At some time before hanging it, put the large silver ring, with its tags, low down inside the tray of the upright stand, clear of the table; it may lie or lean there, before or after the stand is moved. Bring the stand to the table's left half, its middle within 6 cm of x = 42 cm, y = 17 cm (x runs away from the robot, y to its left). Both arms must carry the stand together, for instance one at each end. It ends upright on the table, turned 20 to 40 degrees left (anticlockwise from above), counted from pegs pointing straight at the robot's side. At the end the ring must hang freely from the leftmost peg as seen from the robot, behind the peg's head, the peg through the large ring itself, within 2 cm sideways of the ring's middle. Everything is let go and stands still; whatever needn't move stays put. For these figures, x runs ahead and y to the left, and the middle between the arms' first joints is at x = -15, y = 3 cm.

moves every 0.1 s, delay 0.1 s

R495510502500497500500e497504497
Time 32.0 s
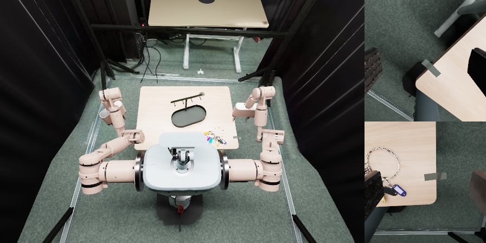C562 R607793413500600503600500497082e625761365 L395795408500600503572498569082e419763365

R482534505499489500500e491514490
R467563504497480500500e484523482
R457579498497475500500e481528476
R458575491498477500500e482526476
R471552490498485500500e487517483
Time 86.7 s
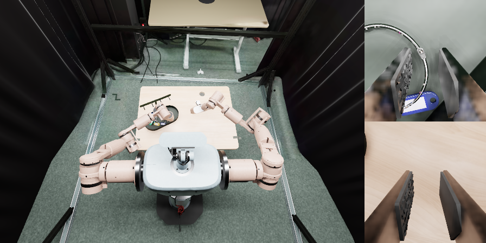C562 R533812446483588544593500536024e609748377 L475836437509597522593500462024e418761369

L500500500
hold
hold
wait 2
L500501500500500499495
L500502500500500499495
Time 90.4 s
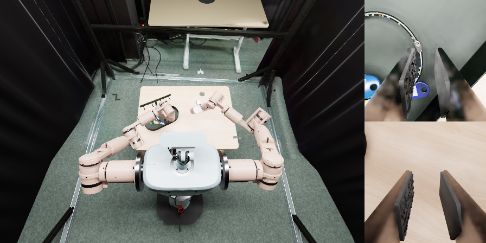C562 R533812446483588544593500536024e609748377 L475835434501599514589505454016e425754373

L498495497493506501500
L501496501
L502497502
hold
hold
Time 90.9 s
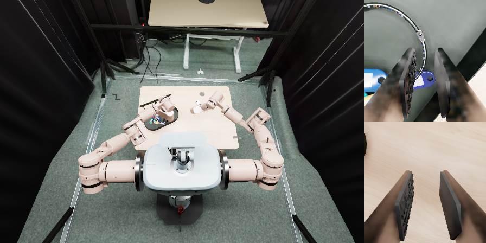C562 R533812446483588544593500536024e609748377 L473835433500600506585503448016e427749376

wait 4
L500501500
L500503501
L501503501
L501502501
hold
L500502500
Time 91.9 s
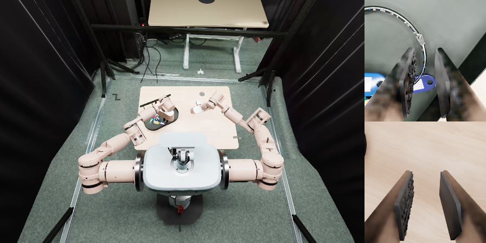C562 R533812446483588544593500536024e609748377 L473835434500600506585503448017e427748376

L500503500
L500503500
L500502500
hold
L500502500
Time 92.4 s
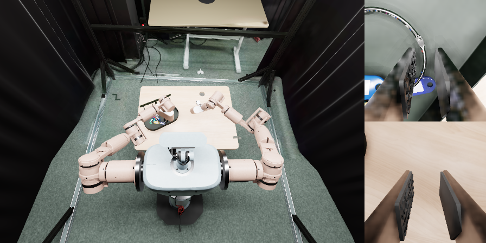C562 R533812446483588544593500536024e609748377 L473836434500600506586503448017e428748376

L500503500
L500503500
L500502500
L500502500
hold
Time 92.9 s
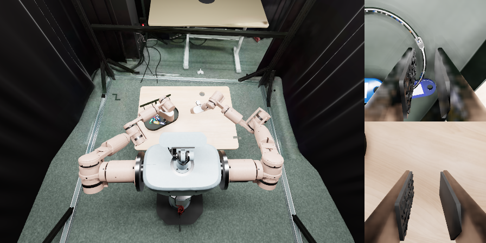C562 R533812446483588544593500536024e609748377 L473837434500600506586503448017e428748376

hold
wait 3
L500501500500500500495
L500502500500500500495
L500502500500500500495
L500501500500500500495
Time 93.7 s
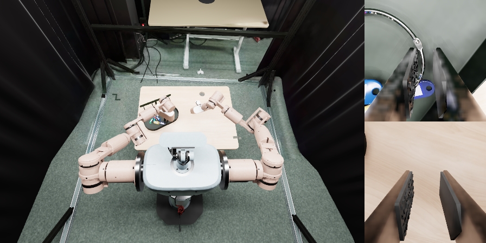C562 R533812446483588544593500536024e609748377 L474837434501600506585503448013e429748376

L499500500500500500495
L499500500500500500495
L500500500500500500495
L500500500500500500495
L500500500500500500496
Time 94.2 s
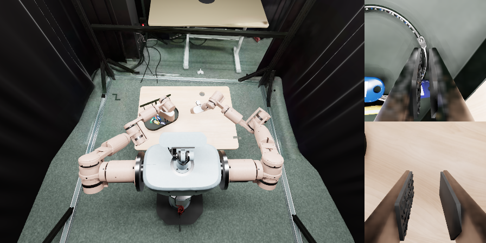C562 R533812446483588544593500536024e609748377 L474837434501600506585503448006e429748376

hold
L500500500500500500507
hold
hold
hold
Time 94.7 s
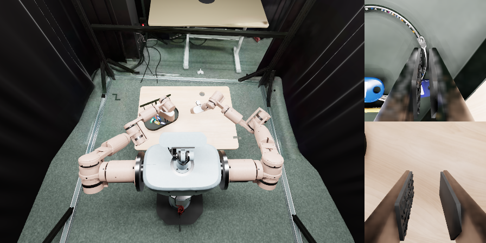C562 R533812446483588544593500536024e609748377 L474837434501600506585503448006e429748376

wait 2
L500494500500500500504
L500488500
L500489500
L499495500
hold
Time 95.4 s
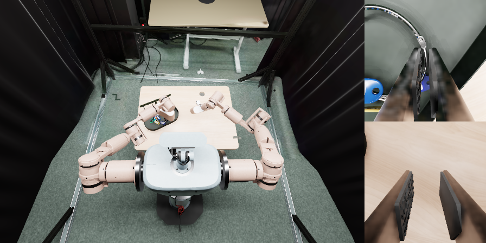C562 R533812446483588544593500536024e609748377 L474835434501600506585503448006e428748376

hold
hold
L501499500501499500500e500501499
L503496502504498501500e501505497
L505492504507497503500e502509494
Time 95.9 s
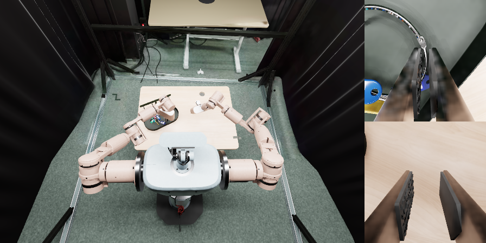C562 R533812446483588544593500536024e609748377 L475833434501600508586503449006e428749375

L508487505511495503500e503514490
L511480506514494502500e502518487
L514473505517492500500e502521485
L516465504519488497500e502523483
L517458501521486493500e502523481
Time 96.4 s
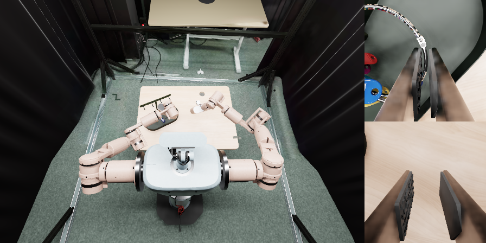C562 R533812446483588544593500536024e609748377 L479821438495594534593517467006e428757369

L516452497521484489500e502524479
L512450492520483486500e503522478
L507449489518482484500e503520479
L502452487515482483500e503518480
L497457487513483482500e503516481
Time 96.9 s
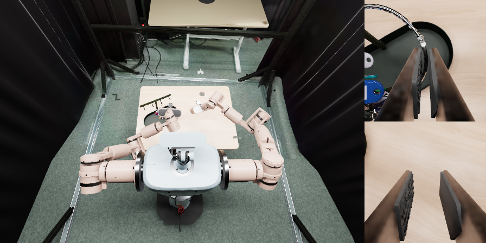C562 R533812446483588544593500536024e609748377 L484797436500579561600501500006e430767360

L494465487510485483500e501514484
L493475489507489487500e501510488
L495485493504494492500e501506493
L498494496501497497500e501502497
L500499498
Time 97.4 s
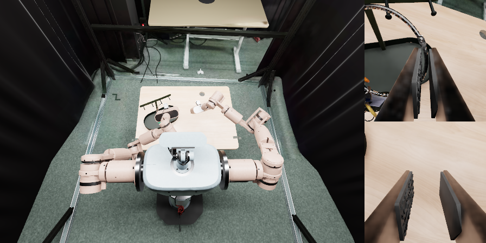C562 R533812446483588544593500536024e609748377 L482783431503570572596477518006e431772354

hold
hold
hold
hold
hold
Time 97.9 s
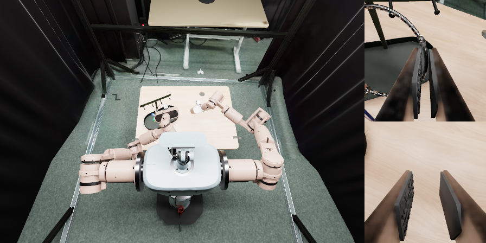C562 R533812446483588544593500536024e609748377 L481784431502570571595478519006e431772354

hold
hold
hold
hold
hold
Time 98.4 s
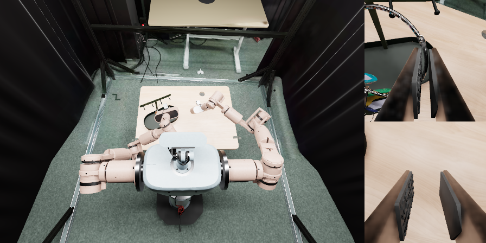C562 R533812446483588544593500536024e609748377 L481783431502570571595477519006e431772354

hold
hold
L497501501501498499500e498502499
L489505504502493498500e496506494
L478510506504487496500e495510488
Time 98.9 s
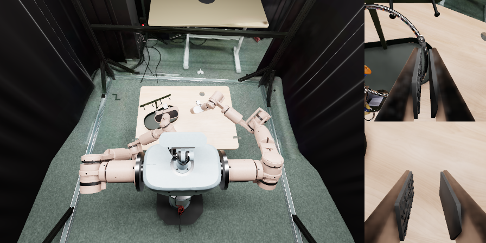C562 R533812446483588544593500536024e609748377 L481783431501569572595476522006e430773353

L469514506507481494500e493515482
L462516504510477494500e491518477
L459515501512476494500e491518474
L459513498514477494500e490519471
L461510494516479494500e490518469
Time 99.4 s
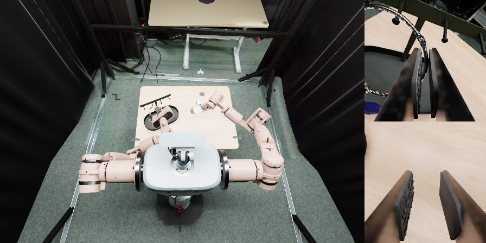C562 R533812446483588544593500536024e609748377 L463789433480557580576458549006e427780343

L465507490516483495500e489517469
L471504488515486496500e490514471
L479502488514490496500e492511475
L486501490511494498500e493508481
L492501493506497500500e496505488
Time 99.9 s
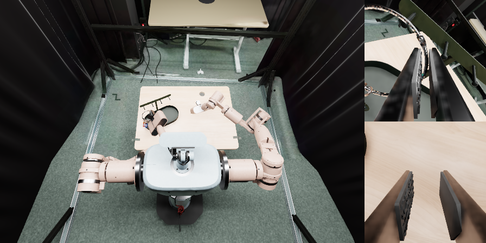C562 R533812446483588544593500536024e609748377 L449790428463536585557436552006e423787330

L497501497e499502496
hold
hold
hold
hold
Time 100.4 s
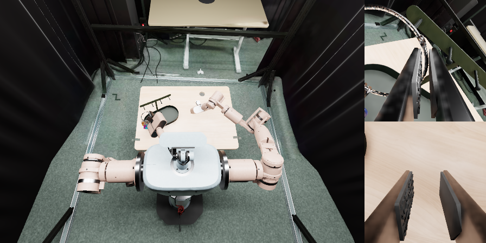C562 R533812446483588544593500536024e609748377 L448791427461533586556435551006e422788327

hold
hold
hold
hold
hold
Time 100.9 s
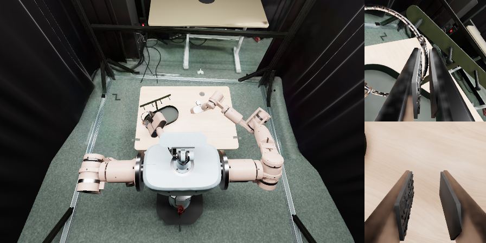C562 R533812446483588544593500536024e609748377 L448791427461533586556435551006e422788327

hold
hold
hold
hold
hold
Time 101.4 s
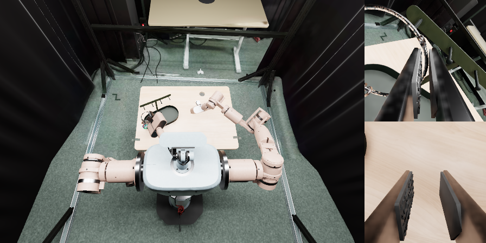C562 R533812446483588544593500536024e609748377 L448791427461533586556435551006e422788327

hold
hold
hold
hold
hold
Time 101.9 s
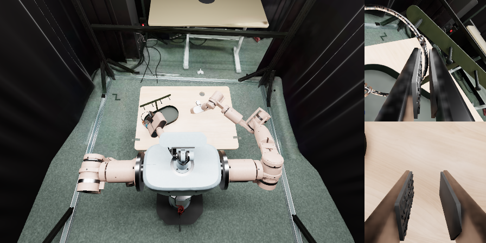C562 R533812446483588544593500536024e609748377 L448791427461533586556435551006e422788327

hold
hold
hold
hold
hold
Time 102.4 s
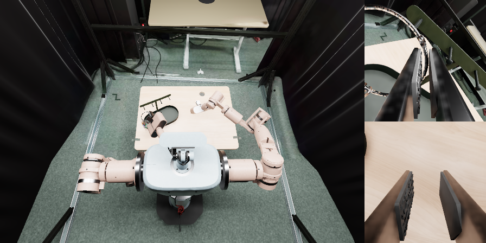C562 R533812446483588544593500536024e609748377 L448791427461533586556435551006e422788327

hold
hold
hold
hold
hold
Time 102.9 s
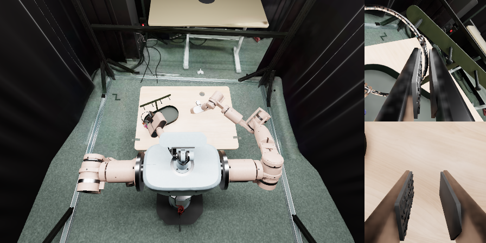C562 R533812446483588544593500536024e609748377 L448791427461533586556435551006e422788327

hold
hold
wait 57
L498500505501500500500
L496501511502500501500
L494501513503500501500e501502493
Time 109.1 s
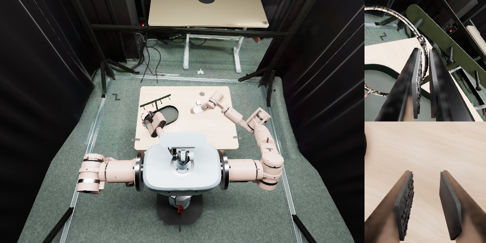C562 R533812446483588544593500536024e609748377 L447791428461533586556434551006e422788327

L495500513503500501500e503502490
L495502510502500501500
L496501509502500501500
L496500509
L497500506501500501500e502501495
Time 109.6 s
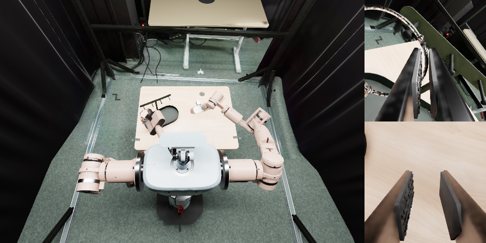C562 R533812446483588544593500536024e609748377 L445792434461529587557433548006e421788326

L498501506502500501500e503501493
L498503505
L498504505502500501500
L498502505
L498502504502501501500
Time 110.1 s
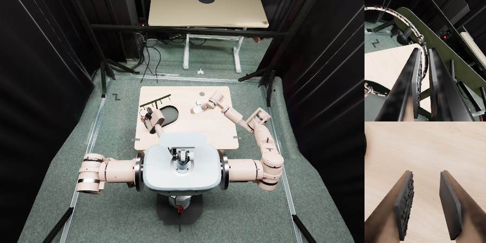C562 R533812446483588544593500536024e609748377 L444793437460525588558433546006e421788325

L498502504
L498502504e501501497
L499501504501500501500e503500497
L499502503
L499502502
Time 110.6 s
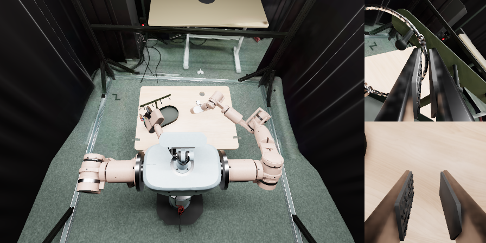C562 R533812446483588544593500536024e609748377 L442794439460523589559432544006e420789325

L499501502501500500500
L499501502
L499501502501500501500
L499500502
L499501502
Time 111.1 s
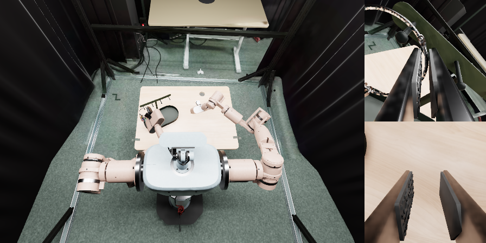C562 R533812446483588544593500536024e609748377 L443795439460522589559432543006e420789325

L499501502501500500500
L499501503
L499501502
L499501502501500500500
L499501502
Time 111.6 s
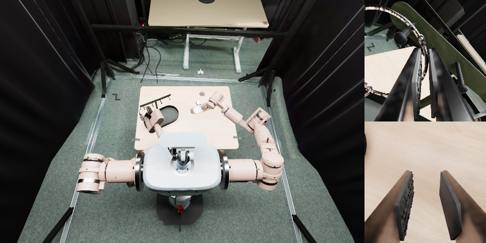C562 R533812446483588544593500536024e609748377 L442795440460520590560432542006e419789326

L499501502
hold
hold
hold
hold
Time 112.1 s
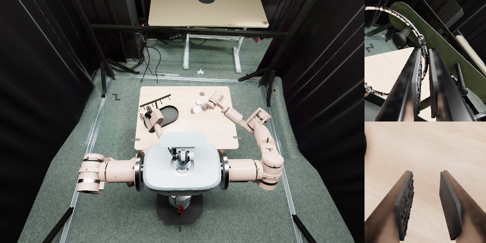C562 R533812446483588544593500536024e609748377 L442795441460519590560432541006e419789326

hold
hold
hold
hold
hold
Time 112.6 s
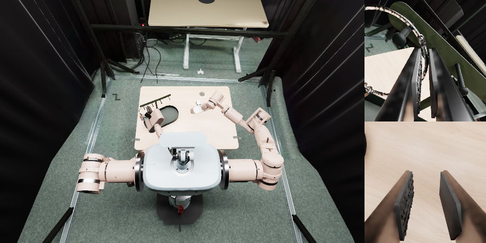C562 R533812446483588544593500536024e609748377 L442795441460519590560432541006e419789326

hold
hold
hold
hold
hold
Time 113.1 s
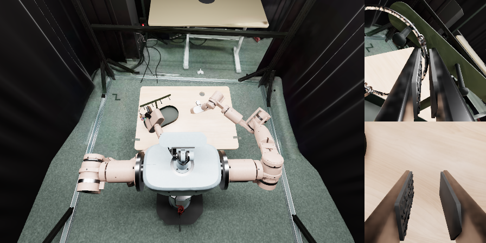C562 R533812446483588544593500536024e609748377 L442795441460519590560432541006e419789326

hold
hold
hold
hold
hold
hold
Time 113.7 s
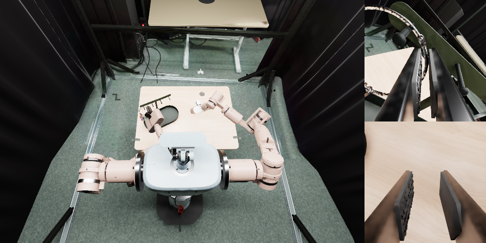C562 R533812446483588544593500536024e609748377 L442795441460519590560432541006e419789326

hold
hold
hold
hold
hold
hold
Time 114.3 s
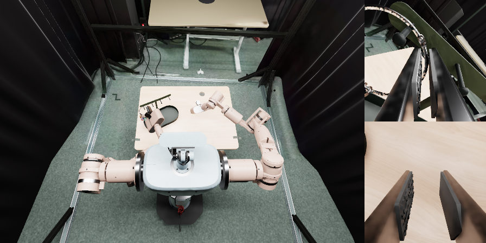C562 R533812446483588544593500536024e609748377 L442795441460519590560432541006e419789326

hold
hold
hold
L500500500501500501514
L500500500501500501513
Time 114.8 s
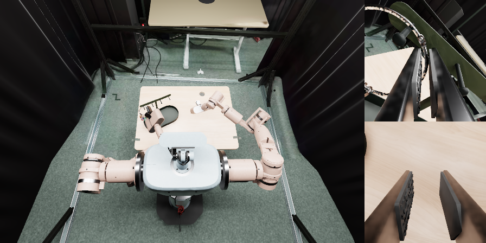C562 R533812446483588544593500536024e609748377 L442795441460519590560431541009e419789326

L500500500500500500506
hold
hold
hold
hold
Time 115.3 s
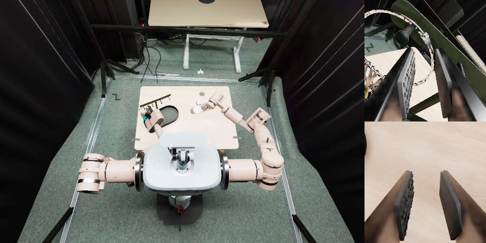C562 R533812446483588544593500536024e609748377 L442796441460519590560431541018e419789326

hold
hold
hold
L509490484500500501500e504501493
L522474454e512504480
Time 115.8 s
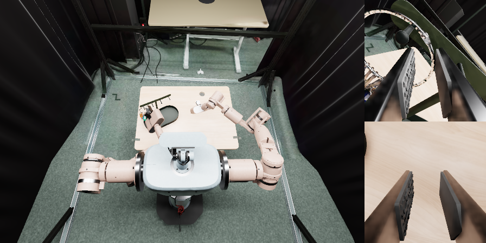C562 R533812446483588544593500536024e609748377 L442795440460519590560432542018e419789326

L524472447e513504476
L513487470e507502486
L503498492
hold
hold
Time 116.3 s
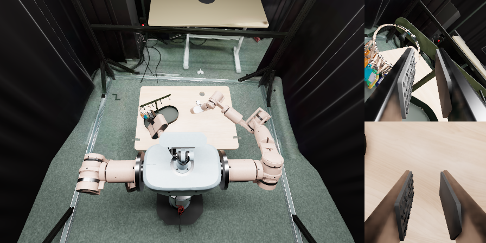C562 R533812446483588544593500536024e609748377 L449787426460519590561432541018e423790320

hold
hold
hold
hold
hold
